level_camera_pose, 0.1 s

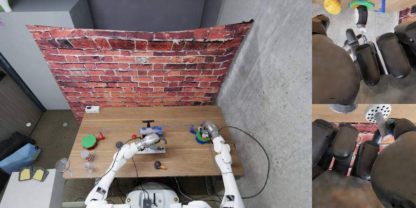R 358 1114 701, -28 90 34, -46 19 -87, 7, tips -58 -155 224, -58 -172 225, -30 -140 134, -6 -137 140, 10 -146 127. L 54 1116 544, 66 75 -8, 43 -29 85, 31, tips -60 150 218, -59 191 219, -28 154 120, -7 157 116, 12 162 110. Camera 1339, -1 76 65, 100 1 0
R590779425472590534454519413007t500500500i500500500m500500500r500500500l500500500 L514779386566575492543471585031t500500500i500500500m500500500r500500500l500500500

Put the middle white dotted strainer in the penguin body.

R601777429474589537445518418000t500501500i500501500 L514779386566575492543471586034
